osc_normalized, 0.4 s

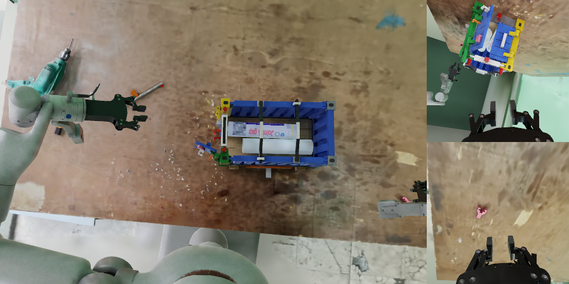R 318 -532 190, 11 -14 -98, 93 36 5, 24. L 405 241 306, 17 -85 -49, 88 36 -31, 21. Camera 265 32 1150, 12 2 -99, 16 -99 0

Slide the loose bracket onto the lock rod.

[0.064, -0.218, -0.138, 0.084, 0.000, -0.276, 0.31, 0.000, 0.000, 0.000, 0.000, 0.000, 0.000, 0.38]
